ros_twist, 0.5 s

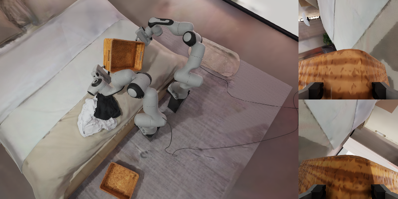R -619 -164 770, -37 91 -17, -56 -8 82, 57. L -638 277 732, -12 -94 -32, 40 25 -88, 61. Camera 184 -469 2010, -24 26 -94, 74 67 0

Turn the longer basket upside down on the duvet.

right_twist: {linear: {x: -0.015, y: -0.007, z: 0.010}, angular: {x: 0.02, y: 0.51, z: -0.32}}
right_gripper: {position: 0.055}
left_twist: {linear: {x: -0.017, y: 0.000, z: 0.005}, angular: {x: -0.07, y: 0.49, z: 0.24}}
left_gripper: {position: 0.059}
